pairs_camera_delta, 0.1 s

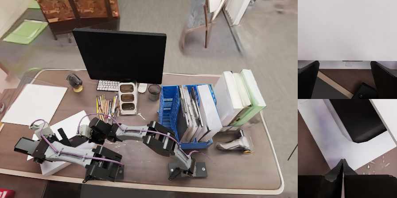R -321 244 906, -79 36 49, -5 -84 53, 0. L -460 244 803, -33 -2 94, 84 -46 28, 87. Camera 976, 0 -54 -84

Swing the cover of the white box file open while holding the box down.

R: position x=+4 y=+8 z=+10 rotation rx=-0.4 ry=+1.7 rz=-0.8 | L: position x=-16 y=-27 z=-3 rotation rx=+0.0 ry=+0.4 rz=+0.2 grip=+1
